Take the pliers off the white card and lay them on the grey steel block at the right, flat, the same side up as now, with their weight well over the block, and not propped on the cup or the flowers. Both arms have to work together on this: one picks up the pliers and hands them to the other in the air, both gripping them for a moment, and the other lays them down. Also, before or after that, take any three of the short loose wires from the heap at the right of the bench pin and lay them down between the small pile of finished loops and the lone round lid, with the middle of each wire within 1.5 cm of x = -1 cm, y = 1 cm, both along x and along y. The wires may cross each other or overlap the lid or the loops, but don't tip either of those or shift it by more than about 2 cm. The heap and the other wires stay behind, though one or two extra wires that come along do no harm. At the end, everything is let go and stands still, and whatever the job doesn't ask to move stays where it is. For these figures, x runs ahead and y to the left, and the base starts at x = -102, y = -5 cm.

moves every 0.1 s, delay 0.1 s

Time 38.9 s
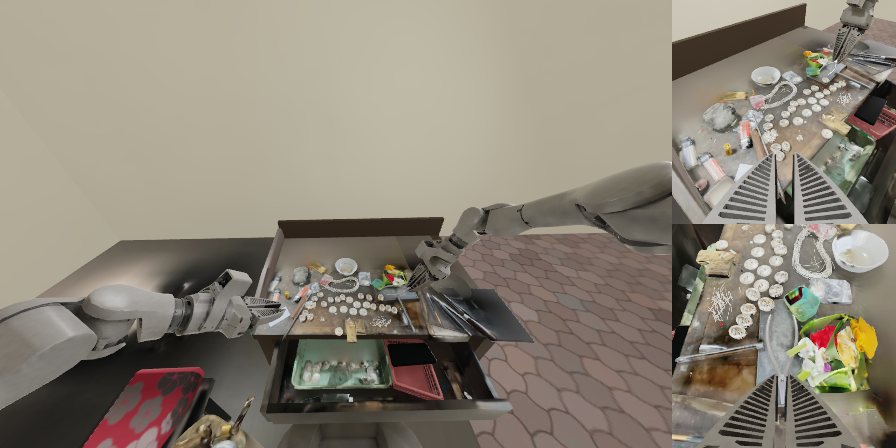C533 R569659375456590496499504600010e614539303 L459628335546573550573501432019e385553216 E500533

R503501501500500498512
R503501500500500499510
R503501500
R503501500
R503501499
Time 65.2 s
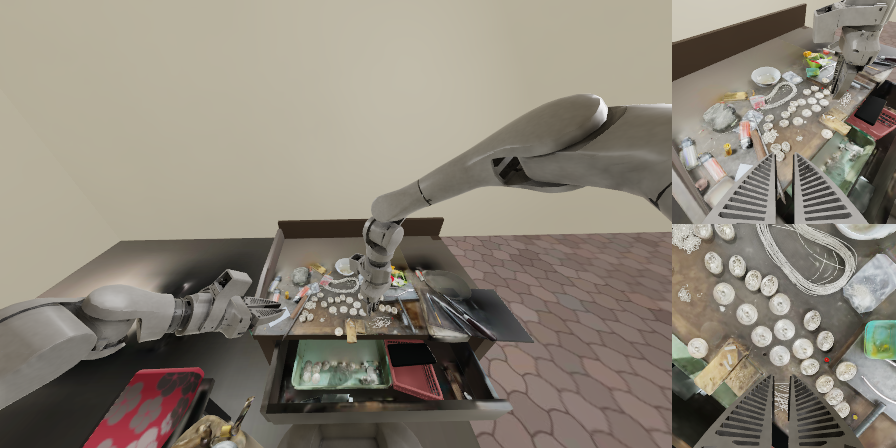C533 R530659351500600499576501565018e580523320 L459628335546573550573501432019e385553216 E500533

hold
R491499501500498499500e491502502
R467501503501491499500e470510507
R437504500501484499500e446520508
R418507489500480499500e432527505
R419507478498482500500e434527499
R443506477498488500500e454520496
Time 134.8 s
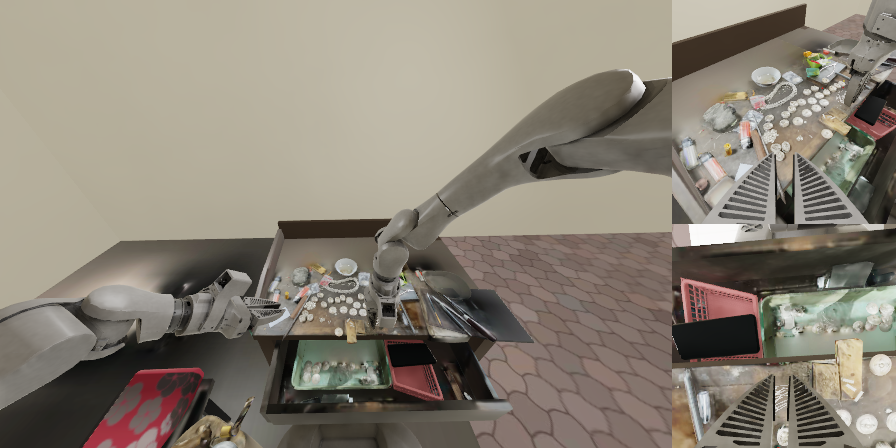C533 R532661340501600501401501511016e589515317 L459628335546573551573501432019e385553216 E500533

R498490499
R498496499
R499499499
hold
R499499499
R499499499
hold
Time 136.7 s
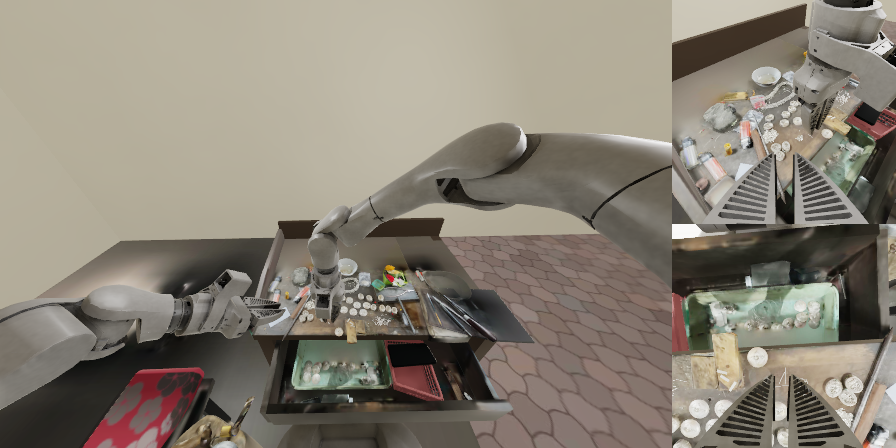C533 R491660344501600501401501511016e563530322 L459628335546573551573501432019e385553216 E500533

R500502499
R500502499
R500502499
R501502499
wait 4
R500506500
R500512500
R499512500
R499509501
R500507502
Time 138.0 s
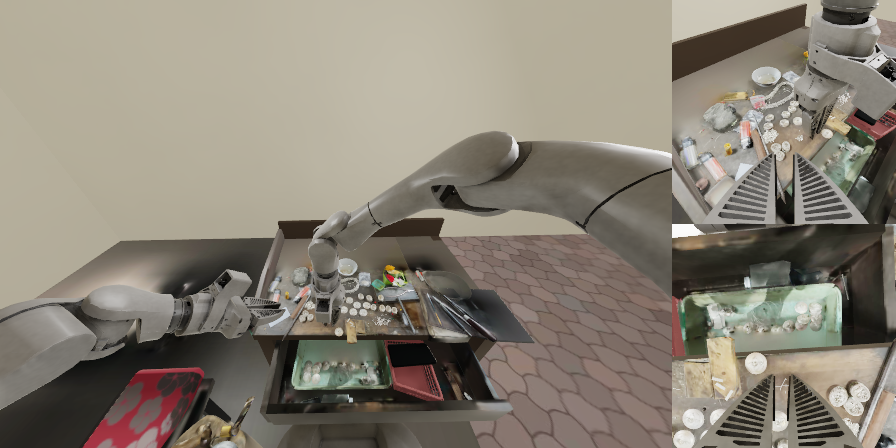C533 R491664343502600500401502512016e562533321 L459628335546573551573501432019e385553216 E500533

R500504502501500501514
R500501502501500501507
R500500502
R500500504
R500499504
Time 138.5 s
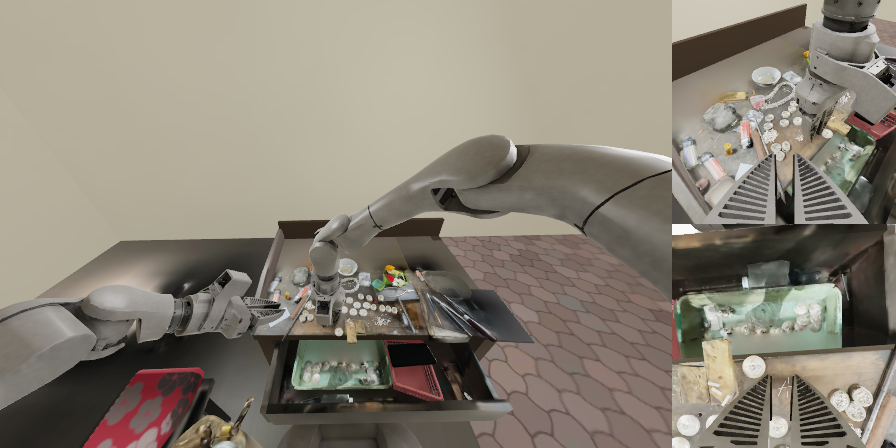C533 R491665343501600500401501512023e563533321 L459628335546573551573501432019e385553216 E500533

R500499504
R500500503
R500496502
R500492501
R500489504500500500509
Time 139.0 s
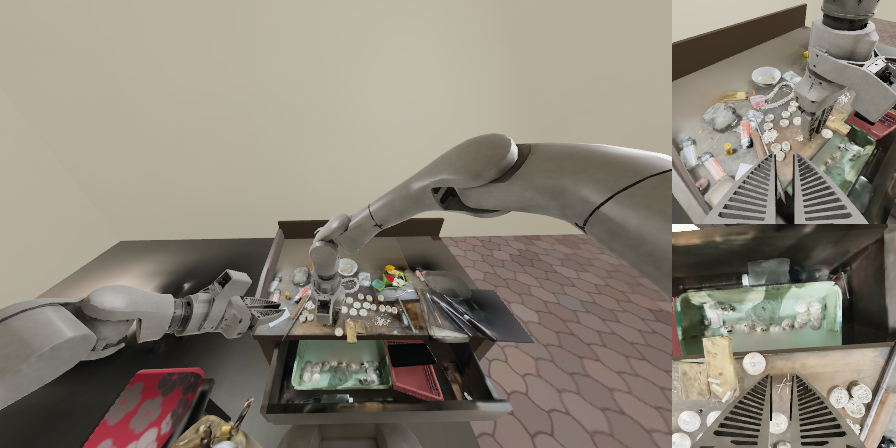C533 R491664344501600501401501512023e563533321 L459628335546573551573501432019e385553216 E500533

R500487507500500500510
R500486507499500500506
R500486508
R499490506
R499491505
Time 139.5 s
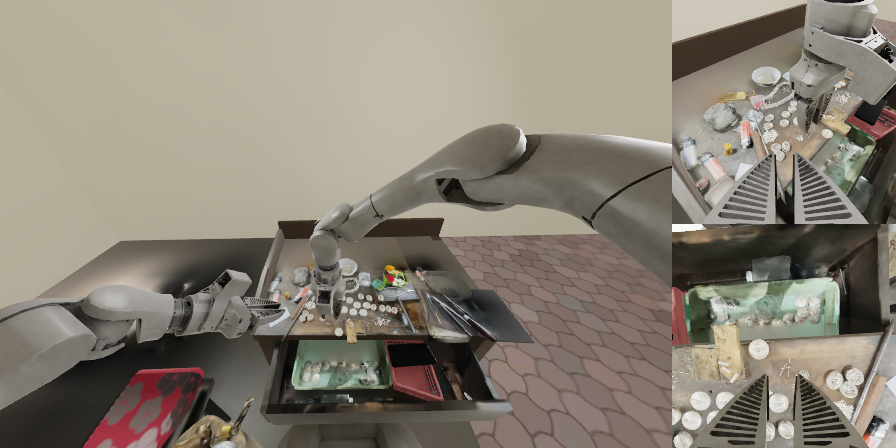C533 R492659347501600501401501511031e563530322 L459628335546573551573501432019e385553216 E500533

R500489506
R500486508
R500486508
R499490505
R499495502
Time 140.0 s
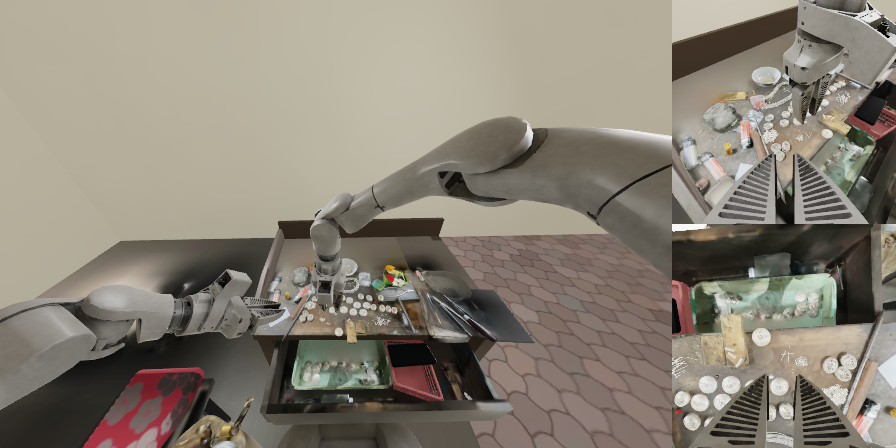C533 R492654351501600501401501511031e564528322 L459628335546573551573501432019e385553216 E500533

R498498499
R498499498
R498499498
R499499499
R499499499
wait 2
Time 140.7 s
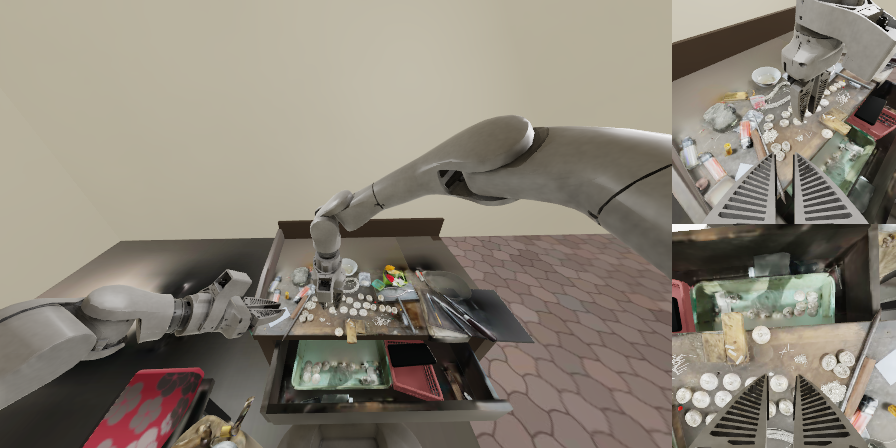C533 R492653351501600501401501512031e564528322 L459628335546573551573501432019e385553216 E500533

hold
hold
hold
hold
hold
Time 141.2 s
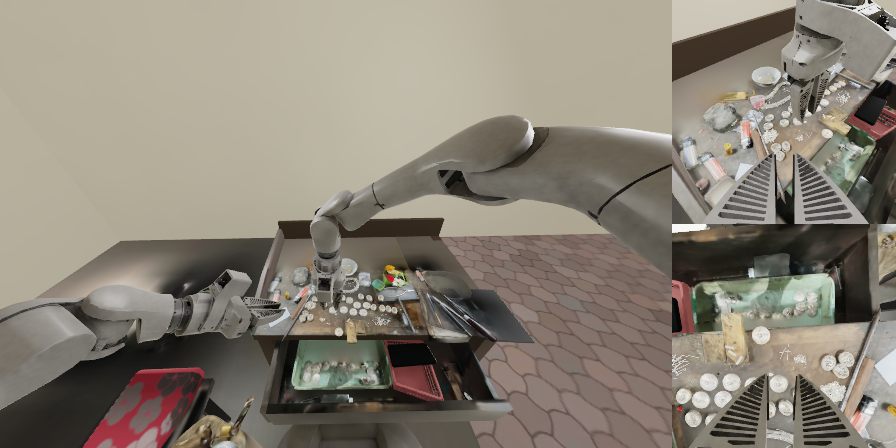C533 R492653351501600501401501511031e564528322 L459628335546573551573501432019e385553216 E500533

hold
hold
hold
hold
hold
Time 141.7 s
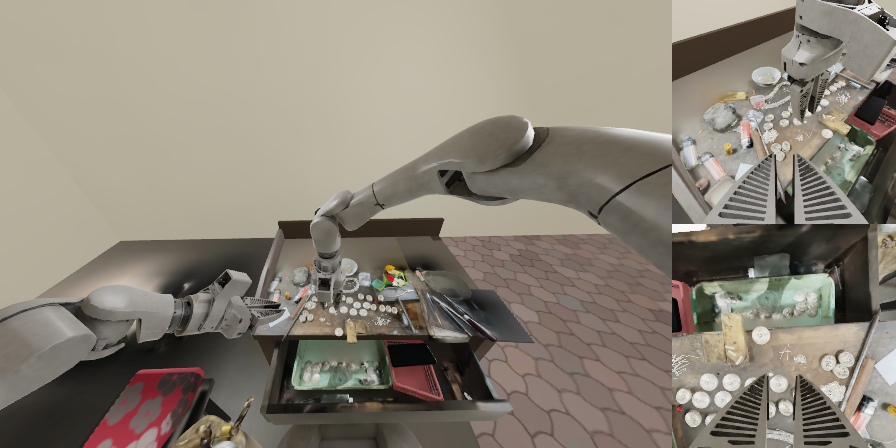C533 R492653351501600501401501511031e564528322 L459628335546573551573501432019e385553216 E500533

done
